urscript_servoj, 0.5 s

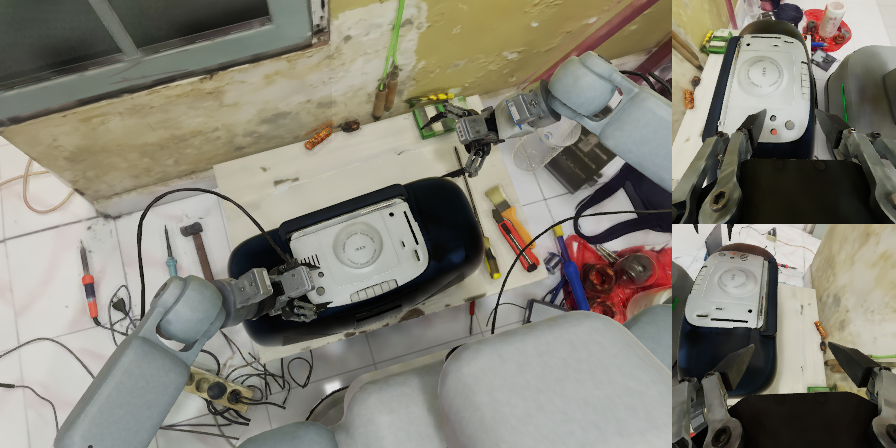R joints 1 21 -39 103 34 -11 -61, 446 -142 275, 11 68 -72, 97 7 21, 101. L joints 12 2 39 -132 -46 22 46, 255 129 249, 3 -67 -74, -100 -9 4, 68. Camera 133 140 1192, 24 -7 -97, -27 -96 0
servoj([0.0215, 0.3706, -0.6809, 1.7930, 0.5890, -0.1934, -1.0616]) # right
rq_move(2) # right
servoj([0.2037, 0.0418, 0.6869, -2.3115, -0.7978, 0.3793, 0.8057]) # left
rq_move(83) # left

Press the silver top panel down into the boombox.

rq_move(0) # right
servoj([0.1659, 0.0916, 0.6473, -2.1837, -0.8056, 0.2956, 0.9780]) # left
rq_move(1) # left
